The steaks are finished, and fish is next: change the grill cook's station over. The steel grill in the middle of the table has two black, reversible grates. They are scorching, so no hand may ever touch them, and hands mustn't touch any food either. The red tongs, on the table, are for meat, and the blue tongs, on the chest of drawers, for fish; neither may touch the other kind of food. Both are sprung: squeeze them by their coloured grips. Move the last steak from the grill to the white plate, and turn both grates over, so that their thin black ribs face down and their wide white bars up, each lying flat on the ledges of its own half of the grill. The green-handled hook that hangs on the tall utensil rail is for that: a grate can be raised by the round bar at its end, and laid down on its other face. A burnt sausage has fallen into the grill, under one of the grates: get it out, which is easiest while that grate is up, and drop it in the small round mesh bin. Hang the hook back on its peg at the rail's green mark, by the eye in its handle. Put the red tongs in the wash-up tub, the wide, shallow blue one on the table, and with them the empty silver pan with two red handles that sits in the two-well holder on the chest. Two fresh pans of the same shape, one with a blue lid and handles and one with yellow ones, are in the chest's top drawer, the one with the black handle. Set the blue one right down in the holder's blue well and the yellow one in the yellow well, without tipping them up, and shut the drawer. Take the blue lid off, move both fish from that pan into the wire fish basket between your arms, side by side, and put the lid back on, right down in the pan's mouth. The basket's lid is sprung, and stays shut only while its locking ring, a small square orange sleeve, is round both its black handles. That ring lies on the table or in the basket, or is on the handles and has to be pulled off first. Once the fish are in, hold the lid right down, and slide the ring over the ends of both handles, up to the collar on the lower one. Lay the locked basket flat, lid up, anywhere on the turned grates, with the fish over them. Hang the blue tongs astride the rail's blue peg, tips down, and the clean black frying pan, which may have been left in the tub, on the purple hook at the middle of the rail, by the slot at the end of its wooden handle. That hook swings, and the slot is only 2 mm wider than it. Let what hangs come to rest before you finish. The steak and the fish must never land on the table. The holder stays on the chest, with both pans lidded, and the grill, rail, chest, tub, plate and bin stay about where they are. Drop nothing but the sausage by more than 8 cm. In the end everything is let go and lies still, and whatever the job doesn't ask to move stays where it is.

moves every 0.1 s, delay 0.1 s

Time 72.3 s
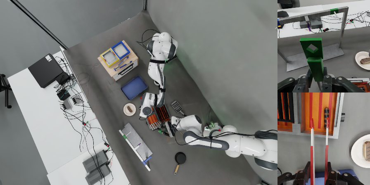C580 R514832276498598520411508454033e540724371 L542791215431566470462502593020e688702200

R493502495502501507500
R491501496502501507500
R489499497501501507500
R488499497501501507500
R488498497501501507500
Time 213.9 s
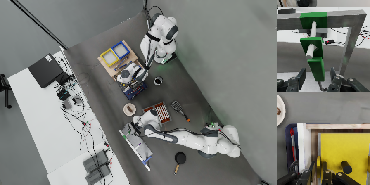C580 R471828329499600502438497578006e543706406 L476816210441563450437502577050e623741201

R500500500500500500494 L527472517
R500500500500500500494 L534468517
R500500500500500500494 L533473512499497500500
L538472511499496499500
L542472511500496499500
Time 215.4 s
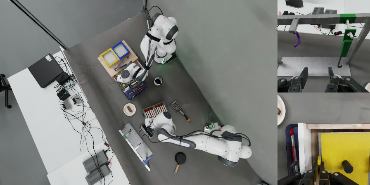C580 R471828329499600503438497578006e543706407 L506803207448573455435501576042e646717197

R500460500 L544498475504498495500
R501456501 L545497473504498496500
R502454501 L547498473505498496500
R503451501 L552500471506498495500
R503457501 L545499475504498496500
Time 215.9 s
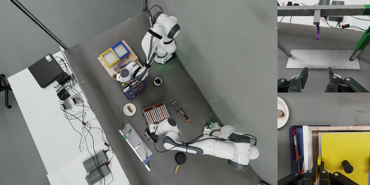C580 R470818329498600503438496578006e546705409 L518805198454579459434500575042e656711195

R503456500 L546498473504497496500
R504455500 L547498473505497496500
R504452500 L550499470505497495500
R504458499 L543497473504498497500
R504457500 L544497471504497497500
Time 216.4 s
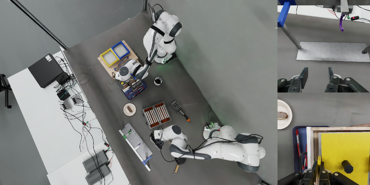C580 R470807329497600504438496578006e549704411 L530806188460584463433501574042e665707195

R504456500 L546497471505497496500
R504453501499498499494 L550498469506497496500
R504459500 L542497474504498497500
R502463504498495499494 L544497473504497497500
R501467509498493499494 L546498474505497497500
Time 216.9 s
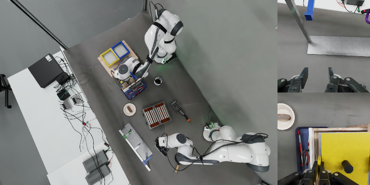C580 R469797329497600504438495578006e551704413 L542807179466588467431501573042e674704196

R499468513498490499494 L549499471506497496500
R499471512498491498494 L542498475504497498500
R496475516498489499494 L543497474504497498500
R494479520498486499494 L545498475505497497500
R492481524498483499494 L548499473506497496500
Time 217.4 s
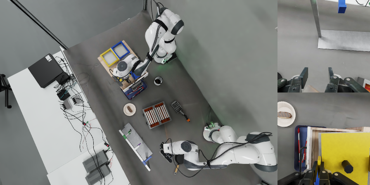C580 R467792333496600503430495572006e552704415 L554808170471592472430500572042e682703197

R495483521498486499494 L542498477505497497500
R496484524498486499494 L544498476505497497500
R496485526498484500494 L547499477505497496500
R496486529498482500494 L551500474506497495500
R498486525498486500494 L544499480505497496500
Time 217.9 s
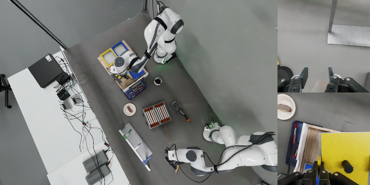C580 R462792340496600503419495558006e553703417 L565809160476594477429500571042e689702197

R497486525498485501494 L545498480506497496500
R496486525498484501494 L547498480506497495500
R494486528498482501494 L551499477507497495500
R495486524498485501494 L543499482506497496500
R494486525497485502494 L544499482506497496500
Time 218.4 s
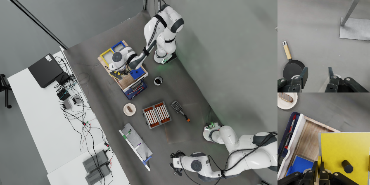C580 R458791349496600502410496544006e554703420 L578810150483597481428501569042e694702197

R493486525497484502494 L545500482507497496500
R492486527497482503494 L548500479507497495500
R494486523498485502494 L541499484506497497500
R493486524498485503494 L542499484507496497500
R492486525498484503494 L543500485508497496500
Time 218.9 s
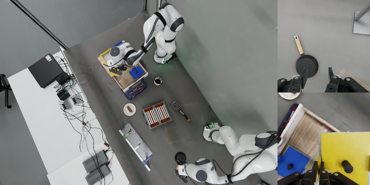C580 R454791356496600500404496529006e555703422 L590811140489598486427501568042e698702196

R491486527497481503494 L547501482509497495500
R493486522497485503494 L538500487507497497500
R492486526497484503494 L535503485508496496500
R490486528497481503494 L534506483510495495500
R491486527498481503494 L531507484510495495500
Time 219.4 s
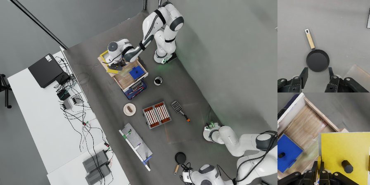C580 R450791365496600499401496510006e555703424 L602813132496600493425502566042e699702195

R488486532498479503494 L524514477513494494500
R487486535497477504494 L517522473515492492500
R490486528497481503494 L509522478513493492500
R490485529497481503494 L500530476514492491500
R490485529497480503494 L492535477515492490500
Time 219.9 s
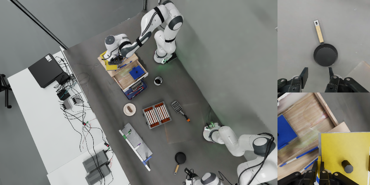C580 R444791376495600497401495488006e555703426 L610818123503600506421498561042e691703189

R491485525497481503494 L491533480514492490500
R489484527497481504494 L487536477515491490500
R488484527497480504494 L484537477516490489500
R488483526497480504494 L484536477516490490500
R487483528497480504494 L483537475516490490500
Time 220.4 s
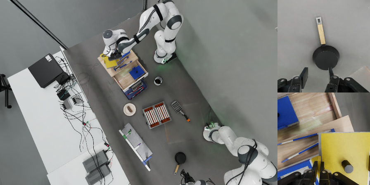C580 R440792386495600495406494466006e554703428 L606831117512596523415498552042e671708177

R486482528497479504494 L482538474517490490500
R485481527497480503494 L483536476516490490500
R486483523497482503494 L483534476515491490500
R488485518497485503494 L483530479514492491500
R490487513497488502494 L484525482512492493500
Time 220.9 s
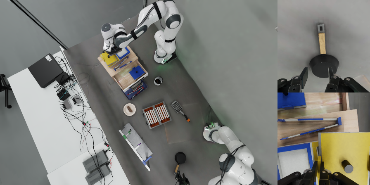C580 R436791397495600492416491447006e554703430 L600845109520589542410500543042e651722162

R491488509497490502494 L486519485511493494500
R491488506497491502494 L489514488509493495500
R491488503497493502494 L492507492507494496500
R491491501497495502494 L494502496504495497500
R492494500496496502494 L496498499503496498500
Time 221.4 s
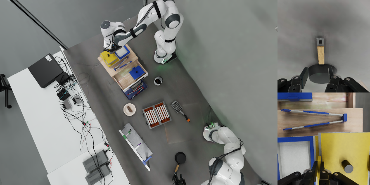C580 R435792400495600492420491441006e554704430 L597852104522584550408500540042e643734153

R492497499496496502494 L497495502502496498500
R493499499495497502494 L498494503502496498500
R495500498495497502494 L499494503502496498500
R496500497494497501494 L500495503502495498500
R497497496494497501494 L500496503502495498500
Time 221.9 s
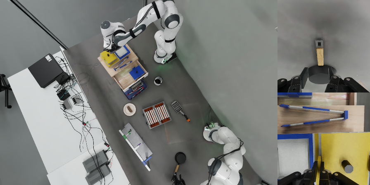C580 R434795402494599492421490440006e553704430 L596852104522583550409500540042e643736152

R497494495494498501494 L501496503501495498500
R496491493494498501494 L501496503501495498500
R496490493494498501494 L501496503501495498500
R496490493494498501494 L501496503501495498500
R496490493494498501494 L501496503501495498500
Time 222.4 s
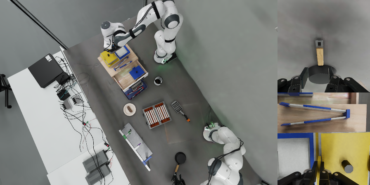C580 R434796402494599492421490439006e553704430 L596852104522583551408500540042e643736152

R496490493494498501494 L501496503502496498500
R496490493494498501494 L501497502
R497490494495498501494 L501497500
R497491496497499501494
R498493497
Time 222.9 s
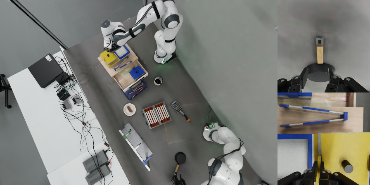C580 R433794401494599488422487439006e553704430 L596851104522582552407501537042e643736152

R500495496
R500495496
R500495496
R500495496
R500495496
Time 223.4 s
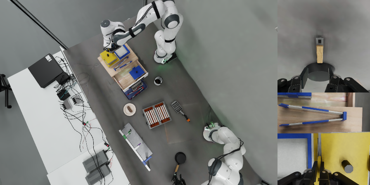C580 R433794401493599488422487439006e553704430 L596851105521582553407501537042e643736152

R500495496
R500496497
R501497498
R502499500
R502499501
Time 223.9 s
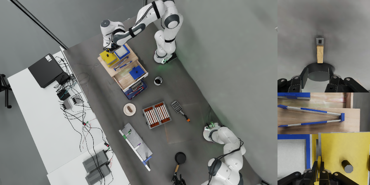C580 R433793400493599487422486439006e553704430 L596851104522582553407501536042e643736152

R502499501
R502499501
R502499500
R502500500
R502503501
R502507502
R501510502
R501514502500501499494
R501517502
R500519503501502499494
R499520503
R498520503
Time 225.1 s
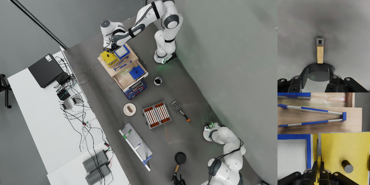C580 R433796401494599487422487439006e552704429 L596851104522582553407501536042e643736152

R498516502
R499512502
R500509505
R501507508
R501507511
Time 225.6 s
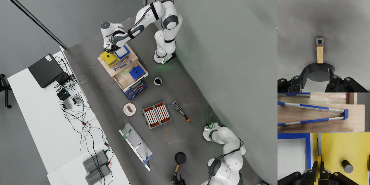C580 R432799402494599488421488440006e551704429 L596851104522582553407501536042e643736152

R502506513
R503506514
R504506514
R505506514
R506505513
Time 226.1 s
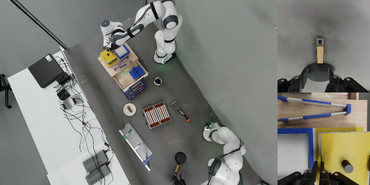C580 R432799406494599488421488440006e551704429 L596851104522582553407501536042e643736152

R506505514
R507505517
R507505515
R507505510
R508504505
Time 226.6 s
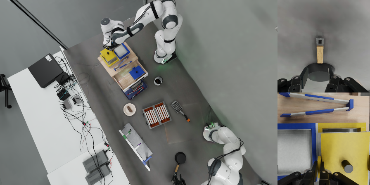C580 R432799409494599488421488440006e551704430 L596851104522582553407501536042e643736152

R508504503
R508506501501500499493
R507508499
R507509498502500499494
R507511496503500499493
R507513494504500499493
R506514493504500498493
R505516494505501498493
R504518495506501498493
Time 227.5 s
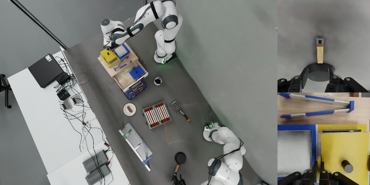C580 R432800407495599488421488439006e551704429 L596851104522582553407501536042e643736152

R503520495507501498493
R503521496508501498493
R502520498508501498493
R501520499509501499493
R500520500509501499493
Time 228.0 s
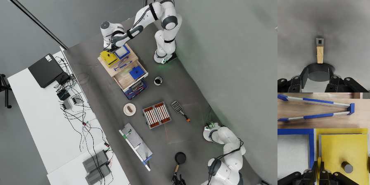C580 R433802404496599490421491439006e550704428 L596851104522582553407501536042e643736152

R500519501508501499493
R500517502507501499493
R499515504507502500493
R499514504506502500494
R499514504506501500494
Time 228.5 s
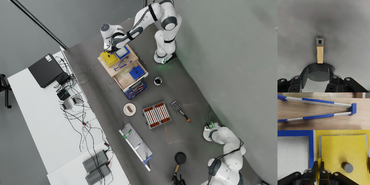C580 R433803404497600492421493439006e549704427 L596851104522582553407501536042e643736152

R499514504506501500494
R499514504506501500494
R499514504506501500494
R499514504506501500494
R500512503505501500494
R501510502504501499494
R502508501503501498494
R503506500
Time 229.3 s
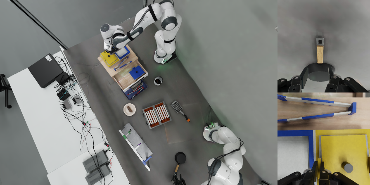C580 R433803403497600493421494439006e549704427 L596851104522582553407501537042e643736152

R504504498501501498494
R504502497
R505500496500500497494
R506498495499500496494
R506496494498500496494
R505494494498501497494
R504494495498501497494
R504495496498501497494
R504495496498501497494
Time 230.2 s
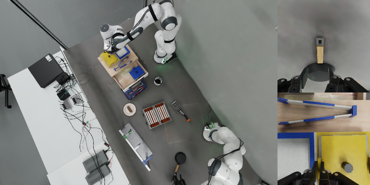C580 R434803403499600493421495439006e549704427 L596851104522582553407501537042e643736152

R504496496498501498494
R504497496
R504497496
R503498497496500496494
R502500498494500495494
R501501499492500493494
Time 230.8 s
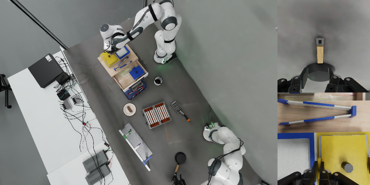C580 R434802403500600491421494439006e548704427 L596851104522582553407501537042e643736152

R500503500492500493494
R500504500492500492494
R500506501493499493494
R500506501493499493494
R500507502494499494494
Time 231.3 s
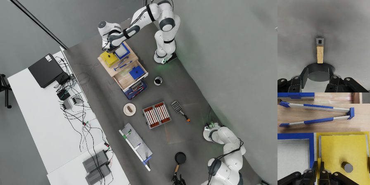C580 R434804403506598483420494440006e544705425 L596851104522582553407501537042e643736152

R499506502494500494494
R499506502494500494494
R499503502495500495494
R500501502496499496494
R500500502498499497494
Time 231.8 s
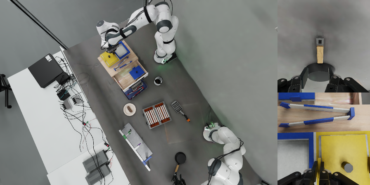C580 R433807404511597478420495440006e541705423 L596851104522582553407501537042e643736152

hold
hold
hold
hold
hold
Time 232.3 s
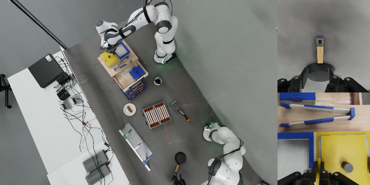C580 R433807404512597477420495440006e540706423 L596851104522582553407501537042e643736152

hold
hold
hold
hold
hold
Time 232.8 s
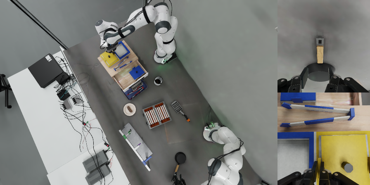C580 R433807404513596477420496440006e539706422 L596851104522582553407501537042e642736152

hold
L502512505499502501500
R501499500 L504524511499503501500
R501499500500500500514 L505534515499504501500
R501499500500500500507 L505538518499504500500
R501499500500500500507 L503533516499503500500
L502527512
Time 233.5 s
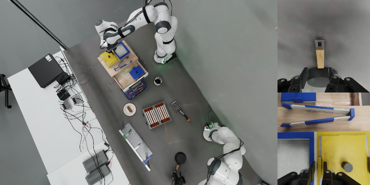C580 R433806404513596476420496440013e539706423 L599860109523582552408501540042e642736153

R501502499 L501522508
R502503499 L500519506
R502495499 L499518506
R502487499 L499519506
R502478499 L498515505
